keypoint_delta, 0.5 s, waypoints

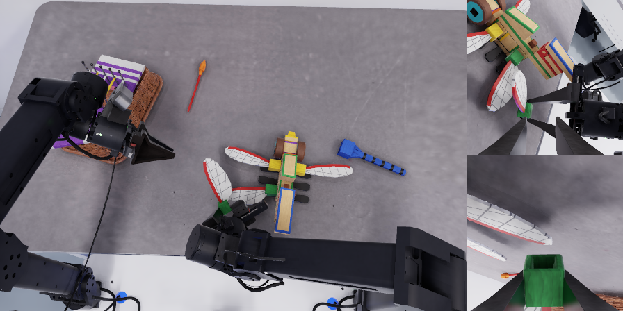R -18 752 200, -15 70 70, -85 27 -45, 24. L -126 616 270, 87 46 -15, 26 -70 -67, 19. Camera 824, 0 92 39, 100 0 0

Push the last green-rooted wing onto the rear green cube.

R495505493481496498508491509 L561521538430549426439541423
